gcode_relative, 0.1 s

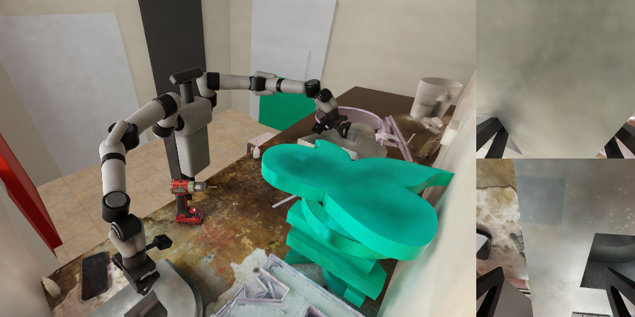R 355 -627 141, -9 -17 -98, 99 -9 -7, 89. L 640 259 302, 35 20 -92, -85 48 -22, 78. Camera 793 -752 804, -47 68 -56, 83 56 0

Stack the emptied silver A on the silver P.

T1 G91 G1 X0.3 Y12.5 Z7.4 A0.5 B0.2 C3.1 S89.8
T2 G91 G1 X-3.3 Y6.3 Z12.5 A0.0 B-0.3 C-0.1 S37.7
